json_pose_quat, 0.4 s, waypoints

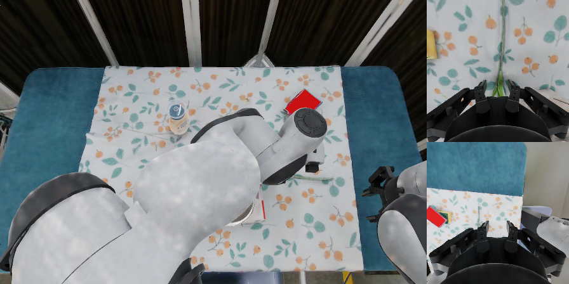R 341 -356 236, 0 0 -100, -100 -8 0, 44. L 474 -182 43, 1 0 -100, -100 2 -1, 52. Camera 224 -1 843, 37 2 -93, 7 -100 1
{"right": {"position": [0.341, -0.356, 0.236], "rotation": [0.001, 0.735, -0.678, 0.001], "gripper": 0.044}, "left": {"position": [0.474, -0.182, 0.043], "rotation": [0.004, -0.701, 0.713, -0.005], "gripper": 0.052}}

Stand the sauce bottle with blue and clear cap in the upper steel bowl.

{"right": {"position": [0.341, -0.356, 0.237], "rotation": [0.000, 0.735, -0.678, 0.001]}, "left": {"position": [0.503, -0.102, 0.152], "rotation": [-0.057, -0.703, 0.706, -0.060], "gripper": 0.061}}
